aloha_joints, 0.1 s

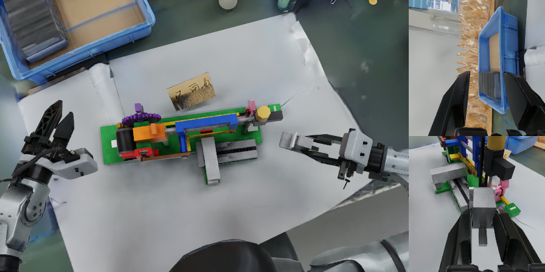R joints -15 -96 70 4 77 -61 45, 200 -219 106, 53 78 -34, 83 -56 0, 20. L joints -87 94 -95 3 -13 -23 8, 377 192 185, 82 -51 -26, -31 -2 -95, 36. Camera 155 4 824, 17 -5 -98, -30 -95 0
[-1.511, 1.637, -1.651, 0.048, -0.221, -0.409, 0.141, 0.44, -0.270, -1.674, 1.214, 0.063, 1.345, -1.067, 0.784, 0.24]

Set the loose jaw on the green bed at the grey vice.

[-1.511, 1.637, -1.651, 0.048, -0.221, -0.409, 0.141, 0.44, -0.332, -1.624, 1.197, 0.090, 1.281, -1.013, 0.836, 0.00]
